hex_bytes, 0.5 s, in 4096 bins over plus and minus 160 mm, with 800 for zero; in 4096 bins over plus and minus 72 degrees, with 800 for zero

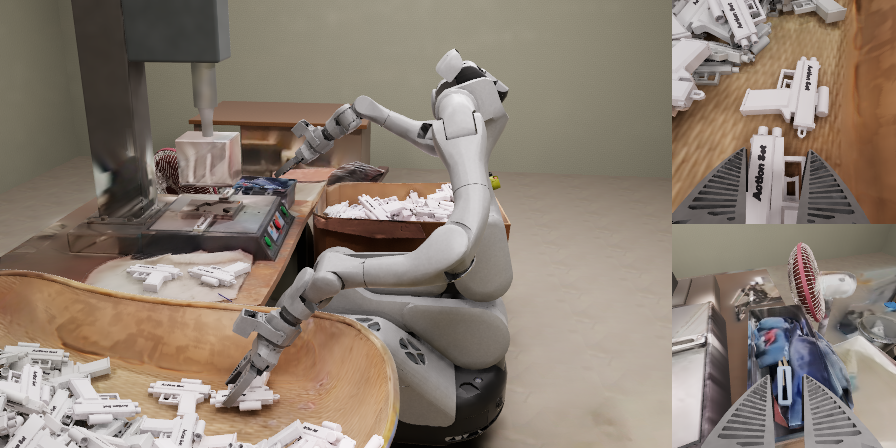R -199 643 2298, -70 65 29, 39 1 92, 35. L -252 913 1338, -60 80 -3, -7 -1 100, 70. Camera 777, 0 34 94, 100 0 0

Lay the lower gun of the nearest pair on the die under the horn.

7E77B97CD80F8127EBB2C8267FE7CA800800800918
